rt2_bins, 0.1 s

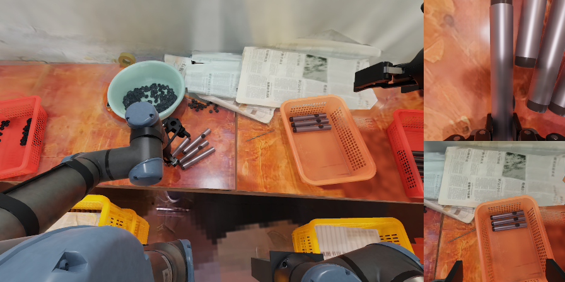R 373 -310 420, 47 -1 -88, -1 -100 0, 88. L 357 188 16, 0 0 -100, -57 -82 0, 23. Camera 74 -2 750, 46 4 -89, 5 -100 -2

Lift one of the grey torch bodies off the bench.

0 129 131 126 124 129 138 116 128 128 135 128 128 128 255
